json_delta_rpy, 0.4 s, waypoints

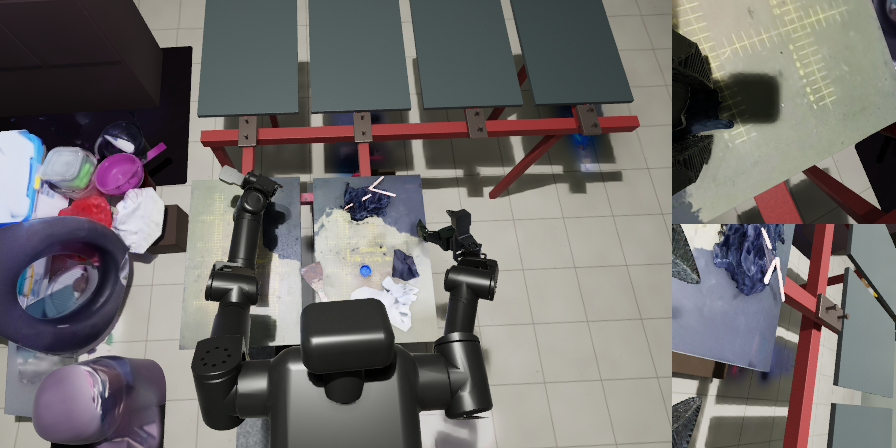R 485 -327 103, 77 25 -59, 29 -96 -2, 95. L 584 291 10, 15 31 -94, 91 -40 1, 44. Camera 63 14 1337, 31 -2 -95, -4 -100 1

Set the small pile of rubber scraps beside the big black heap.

{"left": {"position": {"x": -0.9, "y": -0.9, "z": -1.7}, "rotation": {"roll": 0.2, "pitch": -0.1, "yaw": -0.4}, "grip": 0.30}}
